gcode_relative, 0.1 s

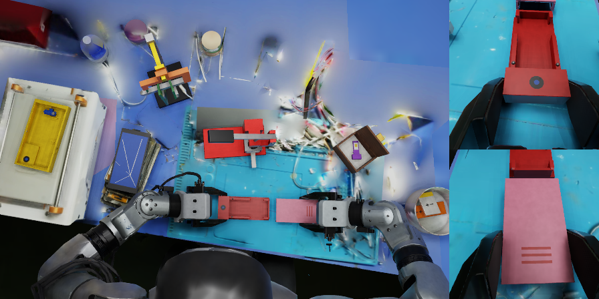R 149 -170 18, 0 78 -62, 100 -1 -1, 50. L 150 8 12, 0 -88 -48, -100 -1 2, 50. Camera 159 8 873, 14 0 -99, 4 -100 1

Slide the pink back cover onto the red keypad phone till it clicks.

T1 G91 G1 X0.0 Y1.2 Z0.2 A0.0 B0.0 C0.0 S34.2
T2 G91 G1 X0.0 Y0.0 Z0.0 A0.0 B0.0 C0.0 S34.0
